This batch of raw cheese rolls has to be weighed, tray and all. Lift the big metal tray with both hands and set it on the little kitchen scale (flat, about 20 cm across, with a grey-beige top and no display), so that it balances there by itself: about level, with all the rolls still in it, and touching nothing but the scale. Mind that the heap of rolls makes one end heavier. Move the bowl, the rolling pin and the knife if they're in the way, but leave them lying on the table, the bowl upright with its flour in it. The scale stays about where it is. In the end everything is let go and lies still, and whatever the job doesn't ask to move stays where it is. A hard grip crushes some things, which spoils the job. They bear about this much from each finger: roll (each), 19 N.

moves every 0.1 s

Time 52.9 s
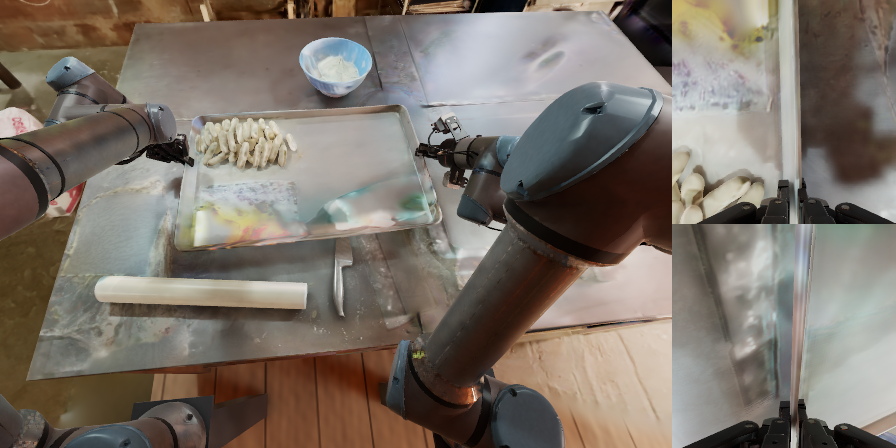C563 R566671397464570561408461491007 L402673383538592505408539491008

R499503500499500500520 L502506501499500499518
R499503500499500500520 L502506501499500500518
R503499496500500500512 L499501501499500500509
R505494493 L497495500
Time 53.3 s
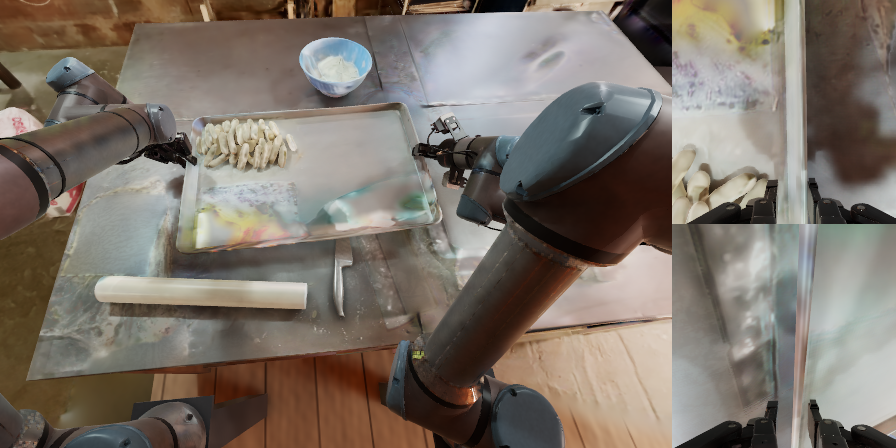C563 R566671397464570561408461491027 L402673384539592505408539491026

R511483483 L490479499
R517471474 L484465498
R515452477500500500540 L485444499500500500540
R511435482500500500540 L489428499500500500540
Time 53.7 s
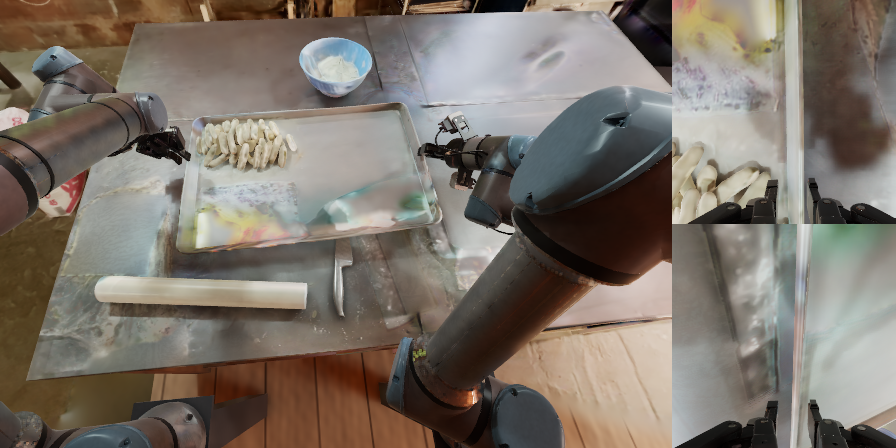C563 R569665392464570561408461491027 L399666383539592504408539491025

R507445489500500500540 L493440499500500500540
R504460494500500500540 L497456499500500500540
R502476497500500500540 L498474500500500500540
R502488499500500500534 L499487500500500500535
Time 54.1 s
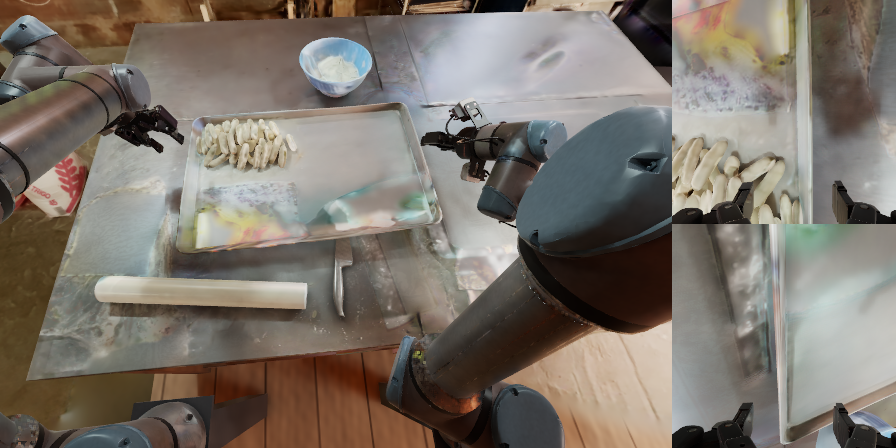C563 R570654390464570561408461491067 L398653383539592504409539491065

R501494500500500500521 L500494500500500500522
R501497500500500500521 L500500500500500500522
R501498500500500500514 L500503500500500500511
L500505500
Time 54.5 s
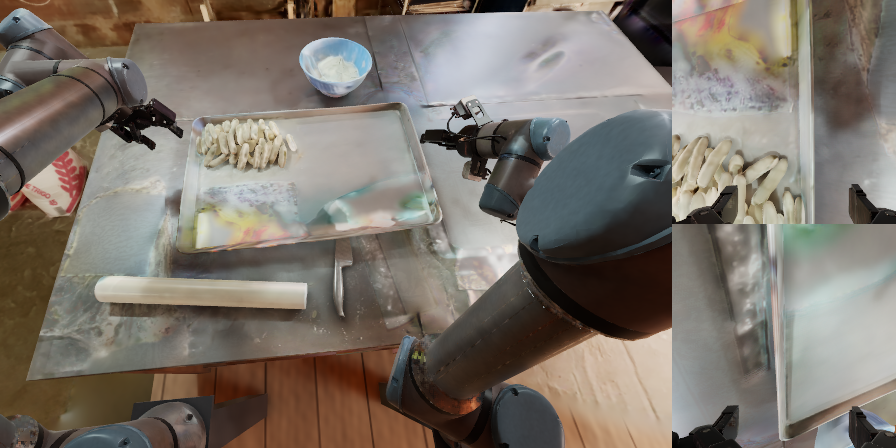C563 R570653390464570561408461491088 L398651383539592504409539491087

L500505500
L500505500
L500505500
L500504500
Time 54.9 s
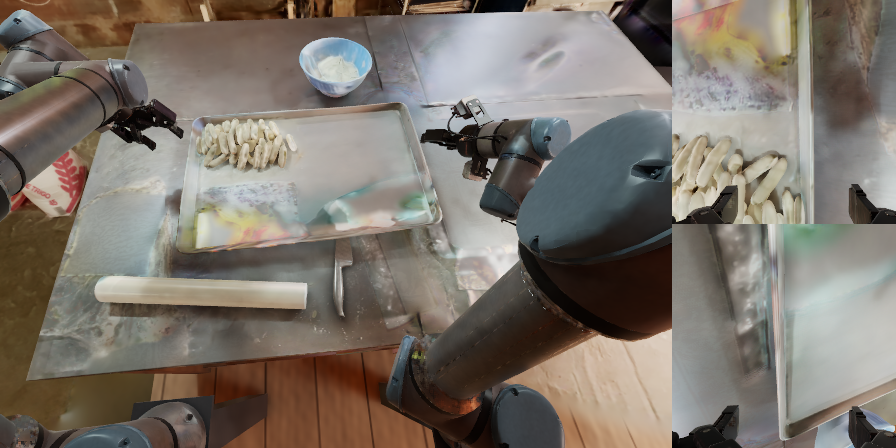C563 R570653390464570561408461491088 L398652383539592504408539491087

L500503500
hold
hold
hold
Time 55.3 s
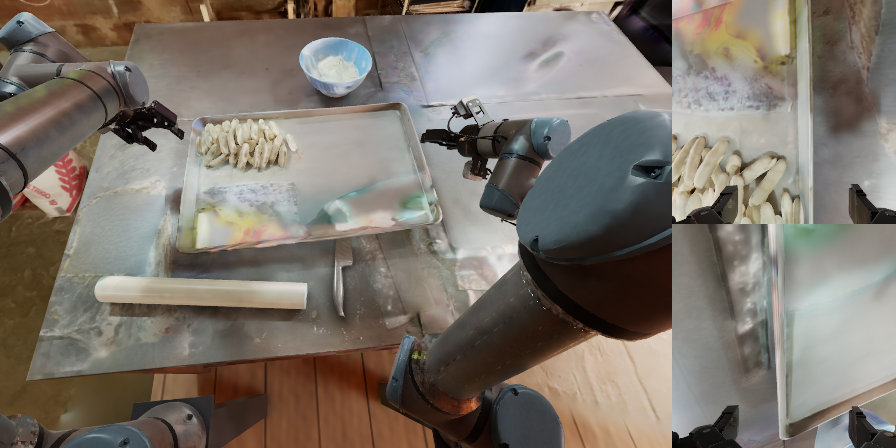C563 R570652390464570561408461491088 L398653383539592504409539491087

hold
hold
hold
hold
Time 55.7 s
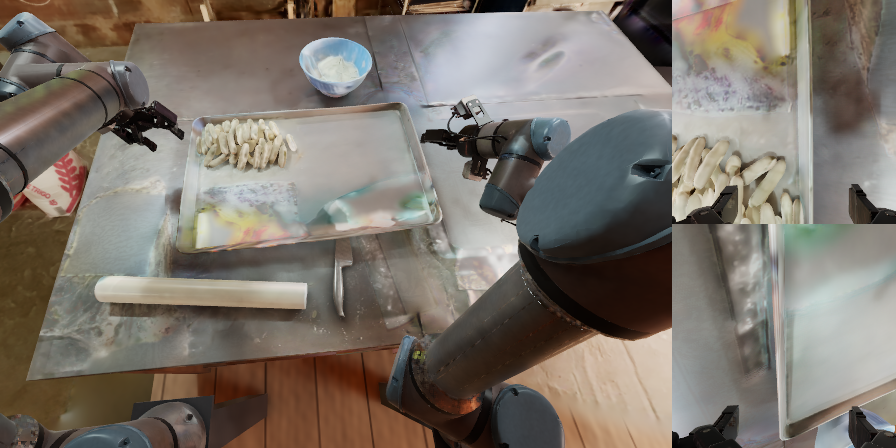C563 R570653390464570561408461491088 L398653383539592504409539491087

hold
hold
hold
hold
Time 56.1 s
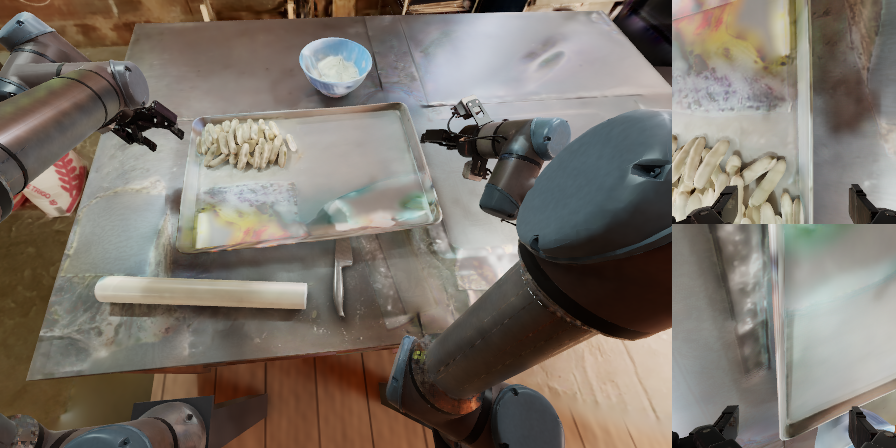C563 R570653390464570561408461491088 L398653383539592504409539491087

hold
hold
hold
hold
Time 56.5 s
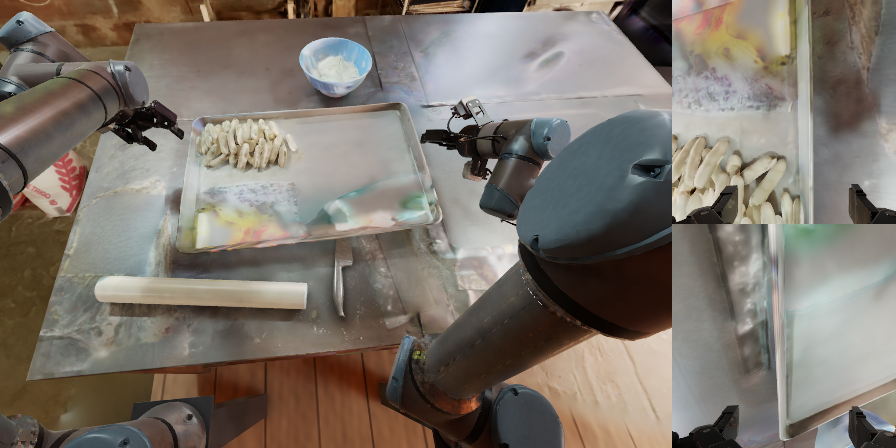C563 R570653390464570561408461491088 L398653383539592504409539491087

done
